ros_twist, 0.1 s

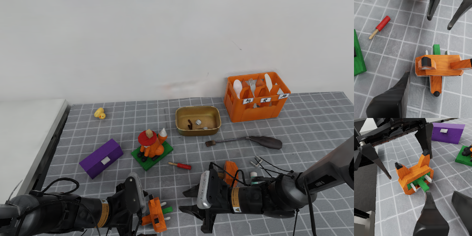R 190 36 71, 14 85 -50, 97 -23 -12, 32. L 164 139 63, 17 -58 -80, -96 -28 0, 99. Camera 11 42 616, 66 2 -75, -1 -100 -3

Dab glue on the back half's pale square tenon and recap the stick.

right_twist: {linear: {x: -0.012, y: -0.040, z: -0.019}, angular: {x: -0.19, y: 0.15, z: -0.67}}
right_gripper: {position: 0.038}
left_twist: {linear: {x: 0.003, y: -0.004, z: -0.001}, angular: {x: 0.00, y: 0.00, z: 0.00}}
left_gripper: {position: 0.099}
